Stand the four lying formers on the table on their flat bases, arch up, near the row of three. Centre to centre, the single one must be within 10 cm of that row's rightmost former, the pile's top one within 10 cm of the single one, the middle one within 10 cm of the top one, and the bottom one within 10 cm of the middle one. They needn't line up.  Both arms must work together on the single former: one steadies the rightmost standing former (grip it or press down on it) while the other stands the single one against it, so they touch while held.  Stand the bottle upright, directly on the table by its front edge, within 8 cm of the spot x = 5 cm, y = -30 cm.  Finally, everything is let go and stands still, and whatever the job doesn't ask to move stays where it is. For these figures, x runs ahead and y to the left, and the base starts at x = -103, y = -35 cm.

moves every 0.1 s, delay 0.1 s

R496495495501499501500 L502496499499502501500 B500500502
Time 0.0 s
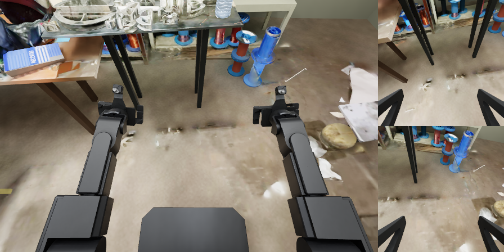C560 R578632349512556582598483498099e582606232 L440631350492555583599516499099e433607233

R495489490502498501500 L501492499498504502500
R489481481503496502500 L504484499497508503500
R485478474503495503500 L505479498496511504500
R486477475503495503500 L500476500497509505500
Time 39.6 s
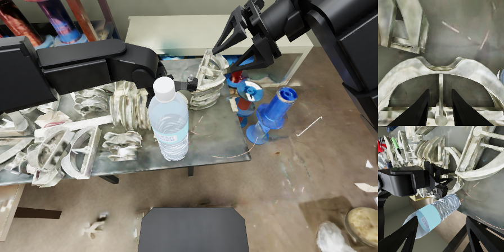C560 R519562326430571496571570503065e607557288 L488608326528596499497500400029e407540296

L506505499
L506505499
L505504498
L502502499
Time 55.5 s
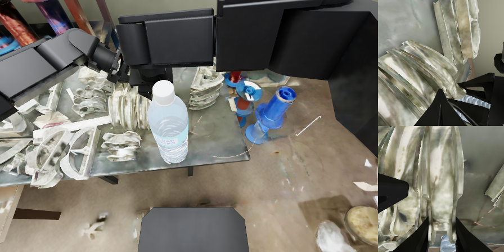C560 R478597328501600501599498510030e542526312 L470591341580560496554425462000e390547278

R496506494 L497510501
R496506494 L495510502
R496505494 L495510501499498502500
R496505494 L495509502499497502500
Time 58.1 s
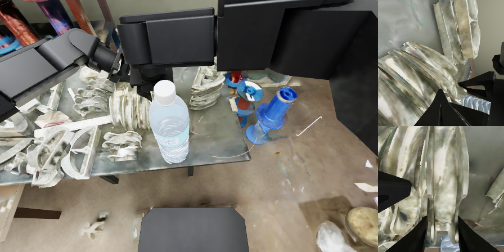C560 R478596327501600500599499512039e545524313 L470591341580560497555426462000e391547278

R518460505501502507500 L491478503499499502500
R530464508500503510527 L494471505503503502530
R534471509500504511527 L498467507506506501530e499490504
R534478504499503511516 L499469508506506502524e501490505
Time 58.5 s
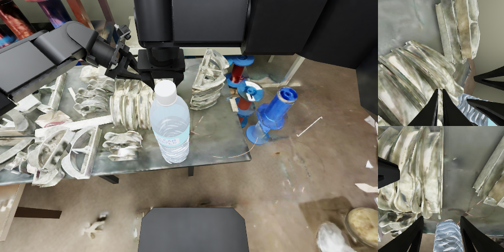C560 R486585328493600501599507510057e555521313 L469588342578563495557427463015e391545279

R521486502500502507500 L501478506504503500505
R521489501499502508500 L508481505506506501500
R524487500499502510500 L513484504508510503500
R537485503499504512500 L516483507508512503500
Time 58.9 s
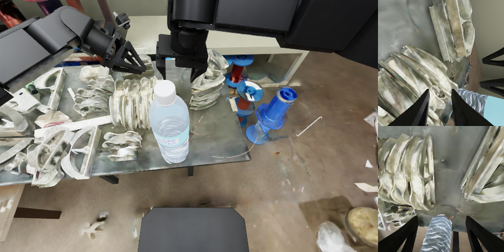C560 R495579330482598501598518509065e571522312 L469583343575565492556431454029e391543280

R528491503499503508500 L509485507506507502500
R524491501498502508500 L509489507505507502500e507485513
R525489499498502510500 L509489505506509503500e508482514
R538487504499505511500 L512485508507510504500
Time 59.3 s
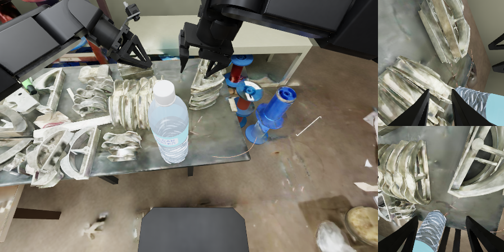C560 R505574331470595501595530507065e587524308 L473580344572569488552436443029e395541285

R530493504499504507500 L509487505506507502500
R526494502499503508500 L509488505506507502500
R526492501499502511500e535520477 L510489505506510504500e511482514
R541492504499505512500e544523469 L514485507507511504500e514477518
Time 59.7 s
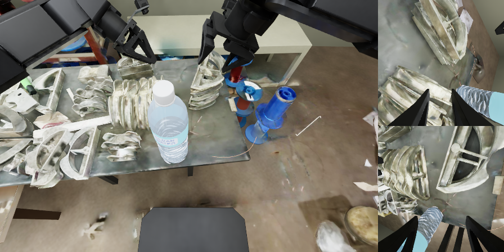C560 R517570332456590501590544504065e602528301 L477578346567573485546444431029e399537290

R531496506499505508500 L508485507506507503500
R527494503499504508500 L508489505505507502500
R528490503500503510500 L509491505506509504500
R542493505499505511500 L513487507507510504500e516478515
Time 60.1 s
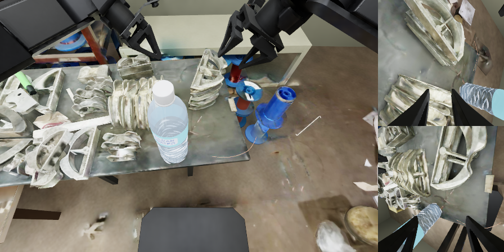C560 R526567333447585503585553502065e613533293 L481576348562576483541450424029e403532294

R533497505498505507500e523515475 L509485506506507502500e510475511
R530495506498505507500e517517477 L508486507506508503500
R530493507500504511500 L511489506507511504500
R535494507499506510500 L514489506507510504500
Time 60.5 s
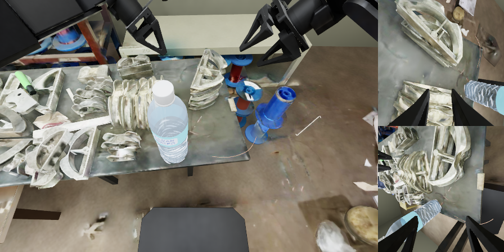C560 R537564334435576503576565501065e623538282 L485574349556581481531459414029e409526300

R535497509498507506500 L517487507509512504500e522476514
R523496506499504505500 L520489507511515506500e527472516
R513499504499503503500 L525493508511516508500
R510501503498503501500e501509495 L529495505510516506500
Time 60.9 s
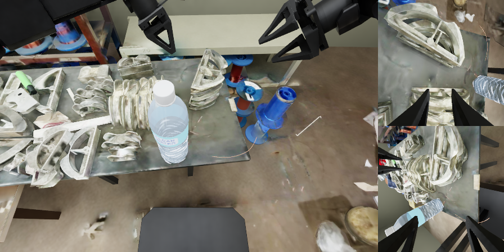C560 R546563335431572505572570497065e628539276 L491572351547586482518470406029e418521305

R506501503e499509498 L528498505510516506500
R503501504 L527497506511516506500e535480512
R500501502 L527494507511515506500e536477511
R501501502 L521493506510513507500
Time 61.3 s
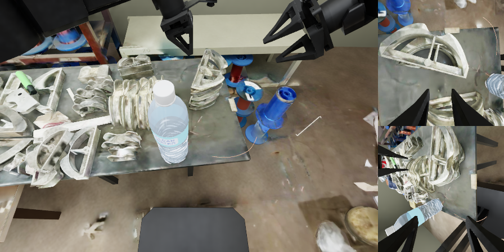C560 R548563336431572506572570496065e628541275 L504575352533593485494486401029e432518310

R501501502 L516494505507509503500
L512495504505508502500
L511494504505507502500
L512493504505506502500
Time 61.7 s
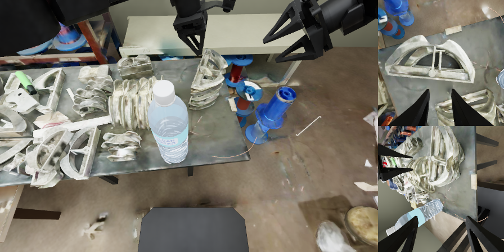C560 R548563336430571506571570495065e628541275 L509575353528595488484492402029e440515312

L511492502504505501500e514487502
L508492504504504502500e512487501
L502492504504503503500
L505493503503503501500
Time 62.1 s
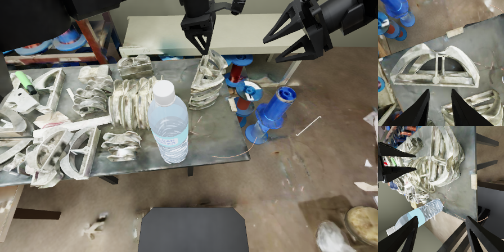C560 R548563336430571506571570495065e628541275 L513575354526596490478496403029e446513313

L506494502504505501500
L508494502504505501500
L507492500502503500500
L503492501
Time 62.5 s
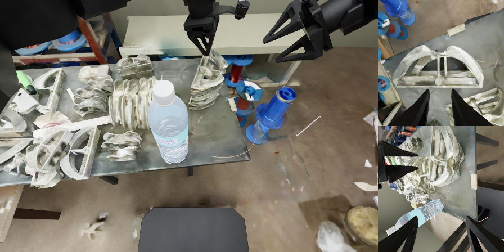C560 R548563336430571506571570495065e628541275 L515576354522597492473498404029e448513313

L500492502
L500492502
L500492501
L500492501
L500492501
L500494501
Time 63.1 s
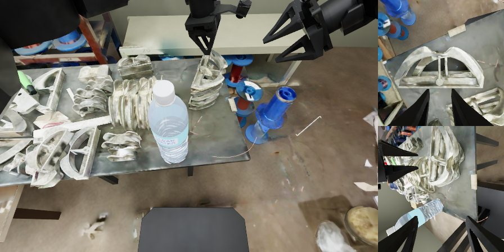C560 R548563336430571506571570495065e628541275 L515575354523597493473499404029e449513313

L499497500
hold
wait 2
L502509500
L505519500
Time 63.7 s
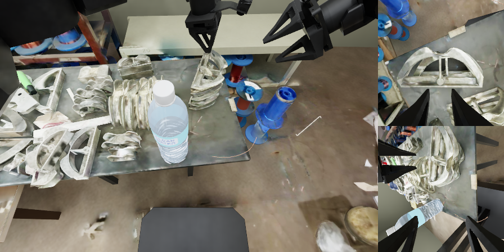C560 R548563336430571506571570495065e628541275 L515574355524597493473500404029e449513313

L506530498
L509537494
L511534493
L509526496
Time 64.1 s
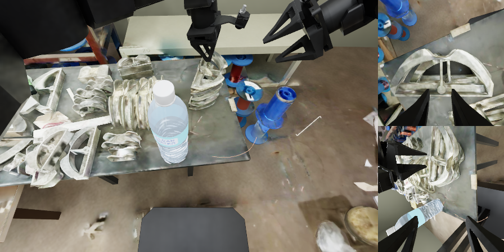C560 R548563336430571506571570495065e628541275 L516583354523597494472501404029e450517314

L506515498
L505514497
L505515497
L506517496
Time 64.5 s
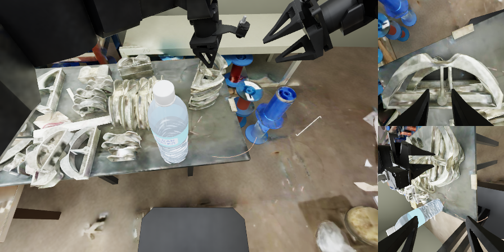C560 R548563336430571506571570495065e628541275 L518588354524597494472501404029e452521314

L506517495
L505514496
L505513497
L504513497
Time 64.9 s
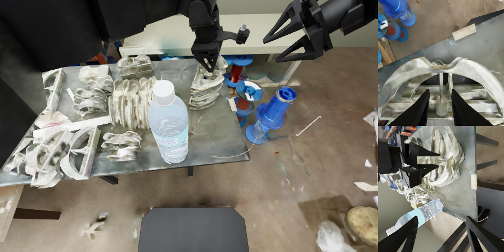C560 R548563336430571506571570495065e628541275 L519592354524597494472501404029e453523314

L504513496
L504511496
L504508496
L504506497
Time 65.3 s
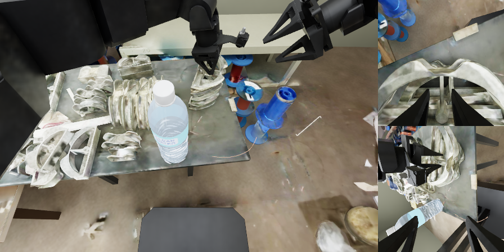C560 R548563336430571506571570495065e628541275 L519593354524597494473500404029e454524314

L503505497
L503505497
L503505497
L502505497
L501504498
hold
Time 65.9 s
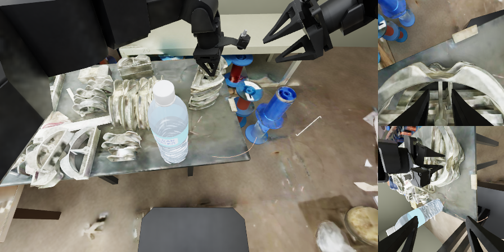C560 R548563336430571506571570495065e628541275 L520595353523597493472500404029e454525314

hold
hold
hold
L500500500500501500470
L500500500500501500470
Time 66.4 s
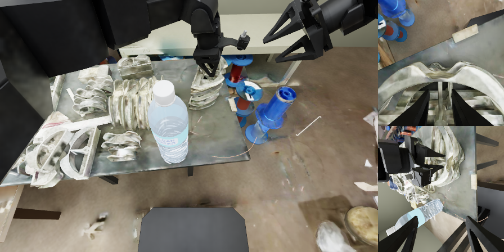C560 R548563336430571506571570495065e628541275 L520595353523597493472500404023e454525314

L501499500500500500484
hold
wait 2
L499493499499500497496
L497487500498500495496
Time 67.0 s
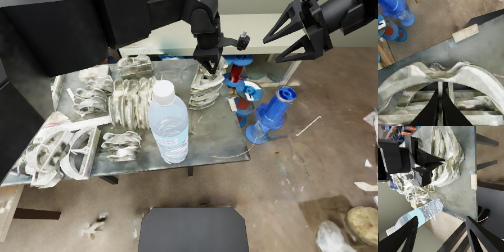C560 R548563336430571506571570495065e628541275 L520595353523597493472500404005e454525314

L491474501497499489496
L484464503497498484496
R497500500 L472464504498496482496
R494500500 L469467503498494482496
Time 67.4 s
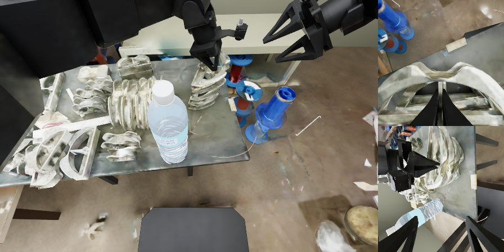C560 R548563336430571506571570495065e628542275 L519588351539591487472498404005e447525313

R479499499 L471475497498494481496
R466499499 L473483492498495482496
R469496497 L479494492498497489496
R469495496502497500500 L481494494499497491496
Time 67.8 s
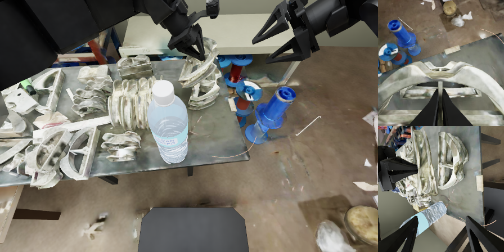C560 R540564337430571505570571492065e624544279 L510580350560579487479500402005e429528309

R468496499 L483488496500496489496
R459494498502498500500e471511523 L477485496499496487496
R469493496502497500500e479508517 L481491498500497492496
R470493496502497501500 L482493498500496493496
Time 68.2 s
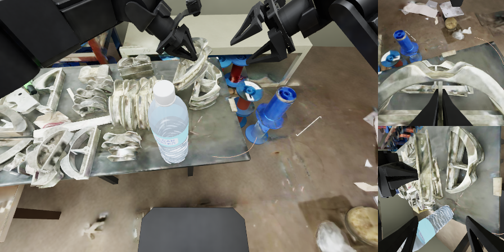C560 R528565337431572506571570492065e615547286 L505578348572569488484500401005e419533304

R470494499 L483490495499497490496
R460495498 L477488495499496488496
R470493498502497501500 L481491499500496493496e480511486
R474495499 L484492498500497495496
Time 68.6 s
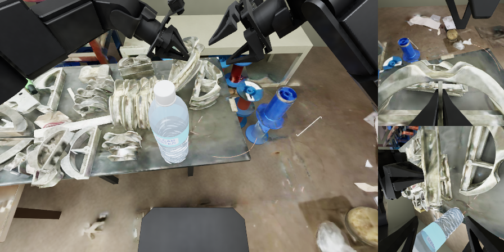C560 R516564336429571505570571493065e606551292 L500576347580559490488499401005e413537300

R472499502 L488490498500498493496
R464499500 L487490497500498492496
R467503499 L488491500501498495496
R478505503 L490494500
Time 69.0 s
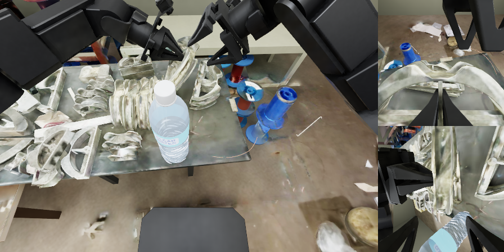C560 R505565335429570505570571494065e597553297 L497575346585552491490498400005e409540297

R484508503 L493495500
R488507501 L494494500
R491506500 L494494501
R493508501 L493494502
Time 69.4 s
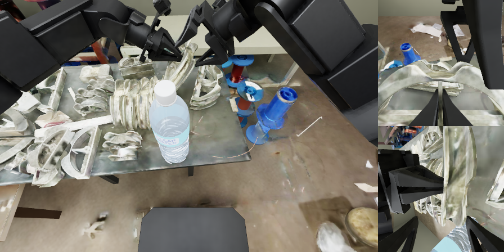C560 R498566337429570507570571494065e592554299 L496575345585552491491498400005e408541296

R493510500 L495495502
R493511498 L497496501
R494510498 L500497500
R495508499 L500497501
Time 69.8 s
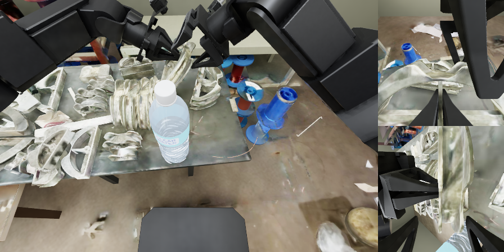C560 R496569337429570507570571494065e590555299 L495574345585552492491499400005e407540295

R495507499 L499497501
R495508499 L499498502
R496507498 L499498501
R498505498
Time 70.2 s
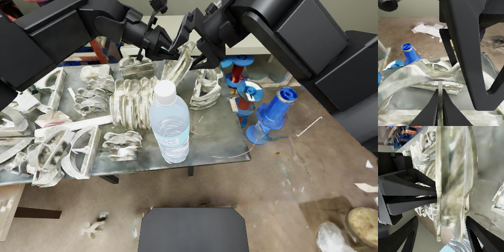C560 R494570337429570507570571494065e589556299 L495574345585552492491499400005e407540295

R499503499500500499460
R500503499500500499460
R499502499500499499460
R498499498500499500470 L503501499
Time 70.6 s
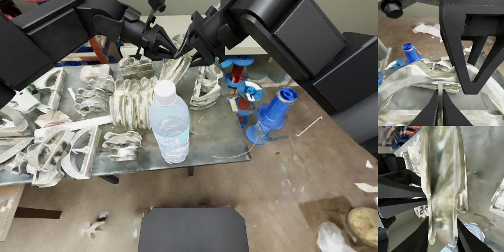C560 R495571338430571507571570493030e588557299 L494573346585552493492500400005e406540295

R499499499500499500472e497502500 L503502499
R499499498500499500472 L502502499
R499500499500500500472 L502502499
R499500498 L502502499
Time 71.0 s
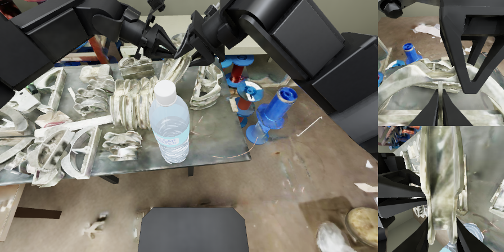C560 R495571338430572507571570494030e588557299 L494573346585552493492500400005e406540295

R498499498 L502502499
R498499498 L501502499
R498500498 L502502499
L502501499
L502501499
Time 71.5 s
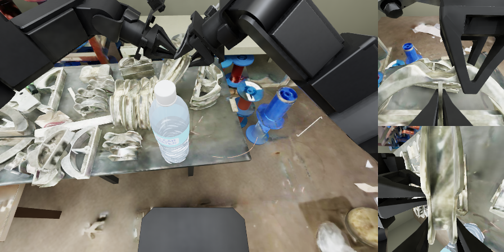C560 R495572338430572507571570493030e588557299 L494574346585552493492500400005e406540295

hold
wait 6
L502499500500500500514
L501499499500500500514
L501500499500500500512
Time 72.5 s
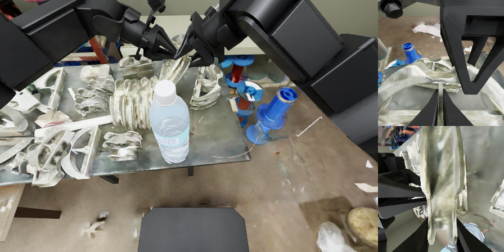C560 R494572337430571506571570494030e588557299 L495574346585552492491500400010e407540295

R504498504 L495501500
R504498504 L495500501
R504499503 L495500501
R504500503 L496500500
R504500502 L491497500
R503500502 L486493501
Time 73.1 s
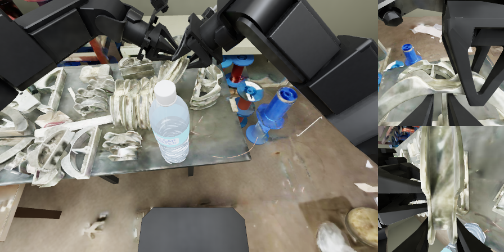C560 R493572336430571506571570494030e587558299 L496573345585551492491500400017e407540295

R503500502500500498490 L474487504500499502500
R503500501500500496490 L464482508501499504500
R502498503501501496490 L470488510502498504500
R501496502501499493490 L470493511501497508512
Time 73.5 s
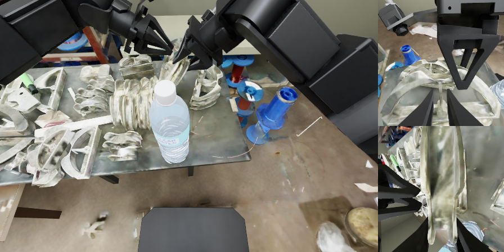C560 R494573336433574504574567494030e587555300 L488566345585552491489501401017e403534294

R500495500501497488490 L467496509501499513512
R499494501502496484490 L461493513503499517508
R498494501503496483490 L461489517503498518500
R495495499503496483490 L465494514503499519500
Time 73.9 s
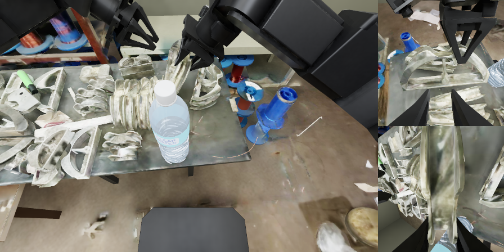C560 R496573335448585502585552497030e584544305 L477564347573568490486501401029e402524295

R494496497502495483490 L467497513503500519500
R495496500502497489490 L478497509501499511500
R497496502502498488490 L483496510501498511500
R499497500501498486490 L483498509502500515500
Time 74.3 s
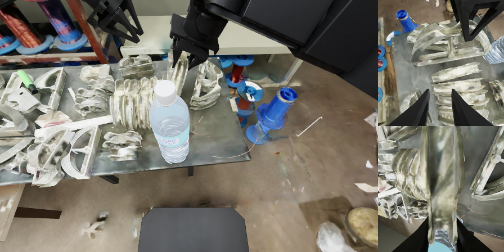C560 R495572333464593500593536502030e578531310 L469564350558581491485500401029e404514296

R497496502502497489490 L486496509502500511500
R494494502502497490490 L494492509502500510500
R498497501501498488490 L493497508501501513500
R497496501502498488490 L494495508502501512500
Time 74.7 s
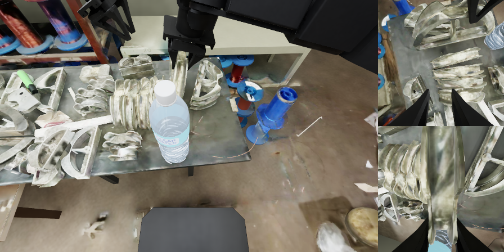C560 R495572332478598499597522506030e573523312 L464563351545589492484500401029e405508297

R496495501502498490490 L495493509503500510500
R498496501502498490490 L493496507502501510500
R499497501502498489490e477468500 L494496507501501510500
R498496502501499493490e483474499 L498495507501500506500
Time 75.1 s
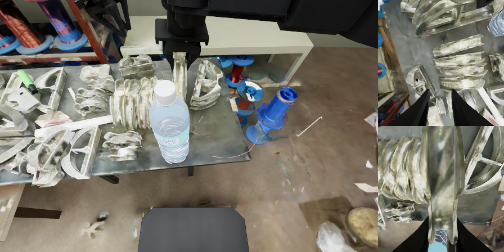C560 R495572330494600498599506510030e565513313 L461562353530595494482499402029e409503299

R498494505503500495490 L497495506501500505500
R498496504502501495490 L495497505501500506500
R497497502501500496490 L497497505501500504500
R496496502 L501496504
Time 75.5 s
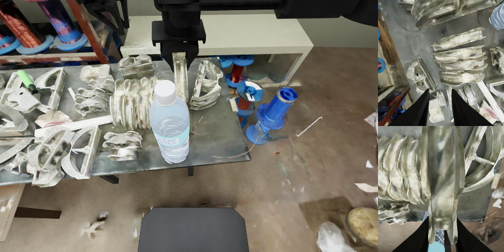C560 R495572331500600500599500511030e561507313 L460561354525597494481499402029e412500300

R498496503 L500498504
R499496504 L499498504
R499496503 L499498504
R499496504 L500498503
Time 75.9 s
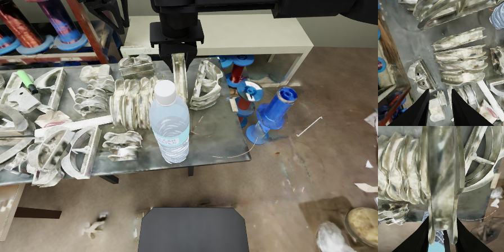C560 R495572331501600500599499511030e560506313 L460561355525597494481499402029e412500300

R499497502 L501498502
R498498501
R498499499
hold
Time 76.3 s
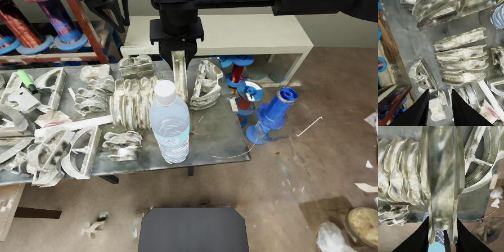C560 R494571331501600501599499511030e560506313 L461561355525597495481499402029e413500300

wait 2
R500505500
R499510500
R497523499
R496536497
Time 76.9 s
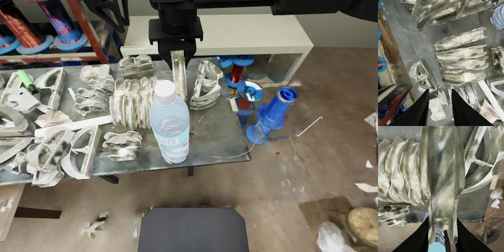C560 R494572332501600503599499511030e559508313 L460561355525597495481499402029e413499300

R496546495
R496547494
R499530497
R502526498
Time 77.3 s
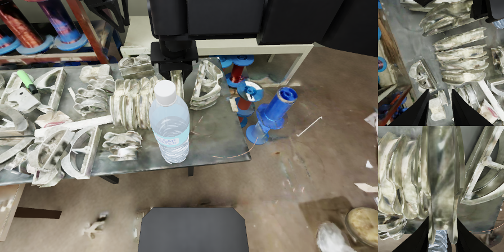C560 R493585331501600501599499511030e557517314 L460561355525597495481499402029e413499300

R504528500
R509526500499499500490
R515523497
R519513500
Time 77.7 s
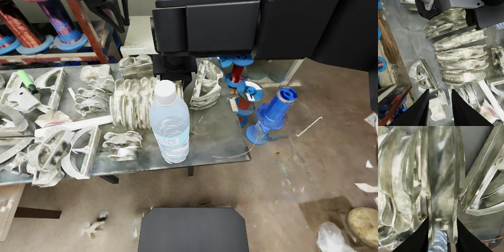C560 R493592331500600500599500513030e558522314 L460561355525597495481499402029e413499300

R520507502500500499490
R515506499
R511504498
R513504499
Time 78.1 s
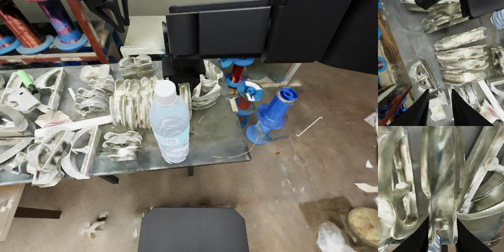C560 R498594332500600500599500514030e562523313 L460561355525597495481499402029e413499300

R515504501
R518504502
R519504503
R521504504
